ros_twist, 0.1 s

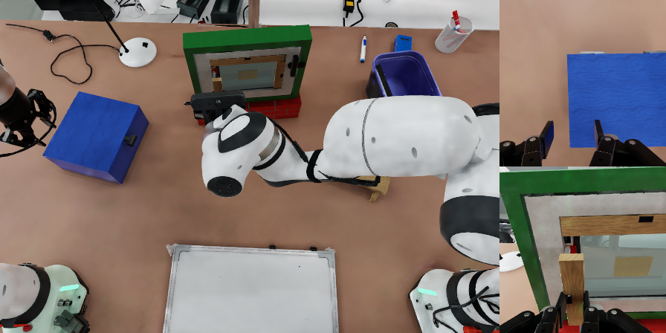R 505 89 206, 91 11 -41, 11 -99 -1, 23. L 358 507 244, 0 0 -100, 97 -25 0, 50. Camera 0 2 927, 38 0 -93, 1 -100 1

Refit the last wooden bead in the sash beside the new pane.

right_twist: {linear: {x: 0.025, y: 0.010, z: 0.004}, angular: {x: 0.00, y: 0.00, z: 0.00}}
right_gripper: {position: 0.000}
left_twist: {linear: {x: 0.000, y: 0.000, z: 0.000}, angular: {x: 0.00, y: 0.00, z: 0.00}}
left_gripper: {position: 0.050}
